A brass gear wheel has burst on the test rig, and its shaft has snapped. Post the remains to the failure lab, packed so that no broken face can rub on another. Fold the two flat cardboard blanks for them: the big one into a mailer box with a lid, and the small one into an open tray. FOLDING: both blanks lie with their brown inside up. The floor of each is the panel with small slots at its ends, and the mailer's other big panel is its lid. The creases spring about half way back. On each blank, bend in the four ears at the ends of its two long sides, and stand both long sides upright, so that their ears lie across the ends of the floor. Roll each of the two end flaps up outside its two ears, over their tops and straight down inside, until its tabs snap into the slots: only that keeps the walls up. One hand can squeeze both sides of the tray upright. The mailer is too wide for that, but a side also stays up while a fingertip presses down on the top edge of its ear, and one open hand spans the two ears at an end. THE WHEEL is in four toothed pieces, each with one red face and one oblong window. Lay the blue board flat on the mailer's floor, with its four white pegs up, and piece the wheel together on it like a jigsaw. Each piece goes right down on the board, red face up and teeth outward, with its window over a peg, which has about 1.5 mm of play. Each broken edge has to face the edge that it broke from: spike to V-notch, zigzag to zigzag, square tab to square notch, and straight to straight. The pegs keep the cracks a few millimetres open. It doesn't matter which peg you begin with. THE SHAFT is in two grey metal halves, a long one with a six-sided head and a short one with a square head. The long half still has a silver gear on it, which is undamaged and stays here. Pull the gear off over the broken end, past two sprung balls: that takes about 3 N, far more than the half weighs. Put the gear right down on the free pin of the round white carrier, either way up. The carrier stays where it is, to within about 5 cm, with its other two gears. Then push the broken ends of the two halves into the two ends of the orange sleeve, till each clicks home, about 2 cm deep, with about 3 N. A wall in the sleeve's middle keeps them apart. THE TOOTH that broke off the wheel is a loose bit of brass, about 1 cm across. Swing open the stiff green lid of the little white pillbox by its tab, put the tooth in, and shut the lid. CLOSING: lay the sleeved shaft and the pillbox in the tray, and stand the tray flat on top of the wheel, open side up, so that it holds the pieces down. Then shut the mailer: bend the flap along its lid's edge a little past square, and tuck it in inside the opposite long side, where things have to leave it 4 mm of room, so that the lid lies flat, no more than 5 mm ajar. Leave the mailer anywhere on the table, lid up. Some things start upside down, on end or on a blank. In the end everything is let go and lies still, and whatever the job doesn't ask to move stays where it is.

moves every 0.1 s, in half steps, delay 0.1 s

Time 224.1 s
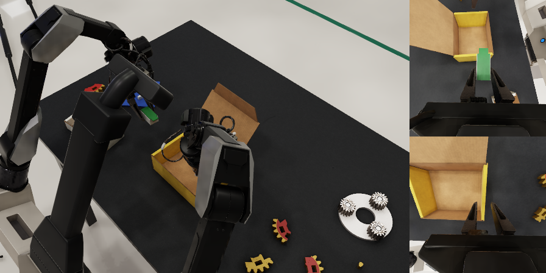C549 R506719404523594526569503427031 L461706447546565439421499439027

R472492522512472505469
R466488527516468505484
R466480529518468505500
R466480529520468504500
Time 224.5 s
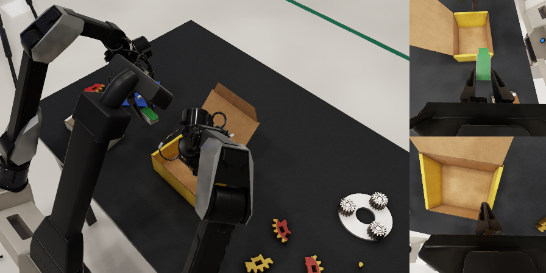C549 R502718407517593534579508439000 L461706447546565439421499439027

R468480528520470502500
R468482526520470502500
R466482527522470502500
R468482526522470500500
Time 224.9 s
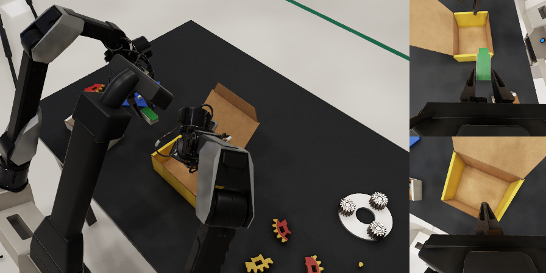C549 R495715414504586550591517463000 L461706447546565439421499439027

R466482527522470498500
R466482527524472498500
R466484527524472498500
R468484525524472496500
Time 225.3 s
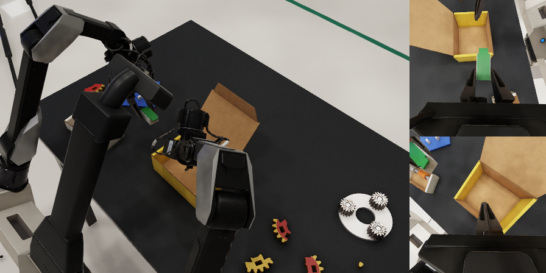C549 R488712420493577563597520486000 L461706447546565439421499439027

R466484527524472496500
R464486527524474496500
R466486527526474496500
R464490525526474494500
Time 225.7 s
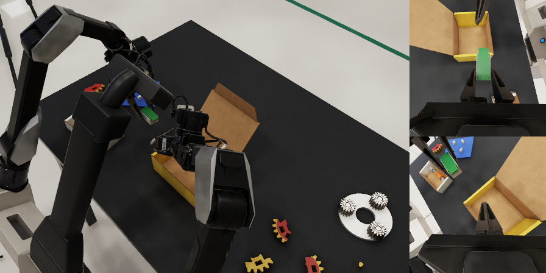C549 R482708426482565574598518508000 L461706447546565439421499439027

R464492525525476492500
R475496514514486497500
R477498512512488497500
R477494516518484495500
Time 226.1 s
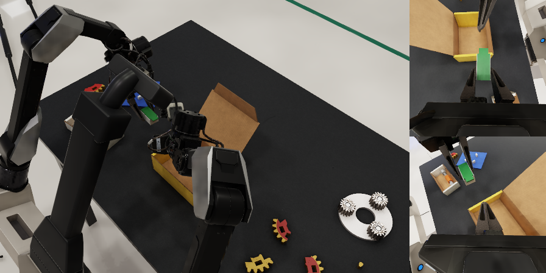C549 R477705430474554580597511524000 L461706447546565439421499439027

R475494516518484497500
R485502509508492497500
R488502507508494497500
R487498509510492497500
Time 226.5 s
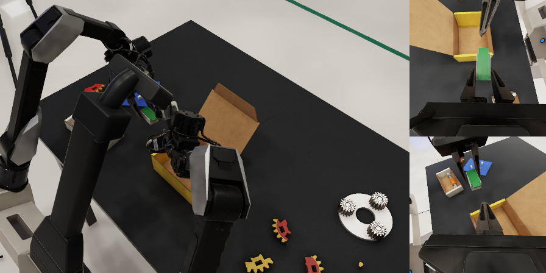C549 R474704432469548582595507531000 L461706447546565439421499439027

R485498509510492497500
R487498509510492497500
R484498507510492497500
R486498507508492497500
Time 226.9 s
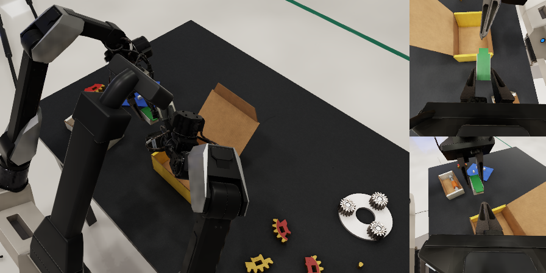C549 R472703435466542584593502537000 L461706447546565439421499439027

R490502503504496498500
R494502500
R496500500
hold
